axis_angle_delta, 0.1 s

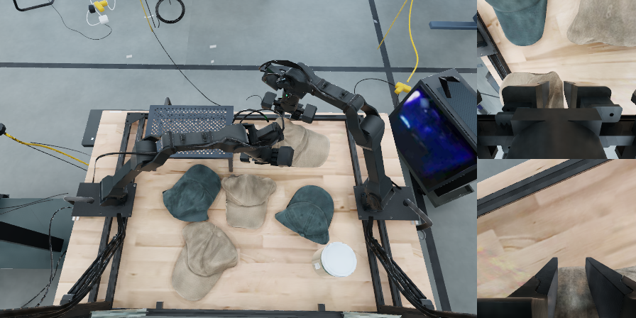R 290 -155 131, 9 -6 -99, -37 -93 2, 20. L 111 -107 124, 8 -55 -83, 30 81 -51, 20. Camera -294 14 1016, 42 1 -91, 2 -100 0

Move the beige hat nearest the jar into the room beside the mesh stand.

right position: 2.6 -1.2 -1.5; rotation: -0.91 -0.41 0.10 0.8; gripper: 2.0
left position: 3.4 -1.0 -1.3; rotation: -0.27 -0.92 0.29 1.7; gripper: 1.9
